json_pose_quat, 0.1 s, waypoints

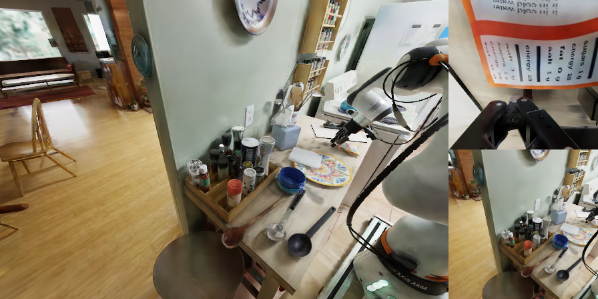R 414 -555 26, 38 21 -90, -46 89 2, 52. Camera 108 482 568, 66 -49 -57, -59 -81 0
{"arm": {"position": [0.414, -0.555, 0.026], "rotation": [0.215, -0.227, 0.948, 0.060], "gripper": 0.052}}

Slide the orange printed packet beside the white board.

{"arm": {"position": [0.403, -0.549, 0.038], "rotation": [0.205, -0.217, 0.953, 0.048]}}
